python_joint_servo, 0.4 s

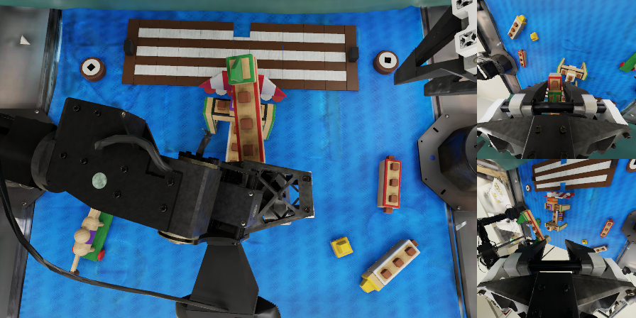R joints 1 -29 5 -3 82 91, 7 -175 380, 5 52 -85, 0 -85 -52, 45. L joints -16 17 -28 8 88 73, -99 -11 264, 8 -25 -96, -2 97 -25, 31. Camera -138 9 678, 20 0 -98, 1 -100 0
right.servo_j([0.020, -0.500, 0.086, -0.051, 1.439, 1.584])
right.gripper.move(0.045)
left.servo_j([-0.272, 0.299, -0.480, 0.145, 1.530, 1.276])
left.gripper.move(0.031)

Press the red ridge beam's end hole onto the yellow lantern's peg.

right.servo_j([0.054, -0.258, -0.290, -0.112, 1.666, 1.584])
right.gripper.move(0.046)
left.servo_j([-0.234, 0.495, -0.789, 0.243, 1.701, 1.436])
left.gripper.move(0.000)
